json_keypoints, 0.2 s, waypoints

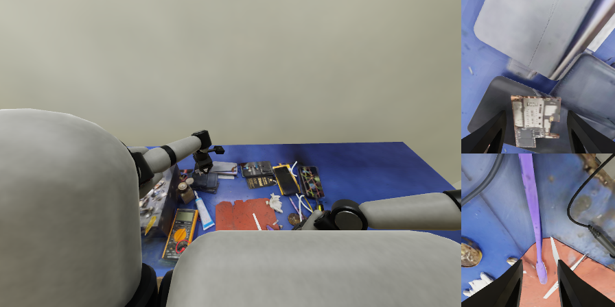R 213 -142 66, 13 11 -98, -63 77 0, 30. L 548 197 49, 0 -1 -100, -89 -46 0, 54. Base. Camera 65 61 659, 69 1 -72, 0 -100 -1
{"right": {"points": [196.5, -155.3, 184.4, 228.3, -161.4, 66.2, 196.9, -123.0, 66.2]}, "left": {"points": [547.9, 197.7, 168.6, 515.3, 179.6, 48.8, 580.8, 213.6, 48.5]}, "base": [0.0, 0.0, 0.000]}

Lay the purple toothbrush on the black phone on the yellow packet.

{"right": {"points": [196.4, -155.3, 184.4, 228.4, -161.3, 66.2, 196.9, -122.9, 66.2]}, "left": {"points": [547.8, 197.6, 168.6, 514.9, 179.4, 48.6, 581.1, 213.8, 48.5]}}
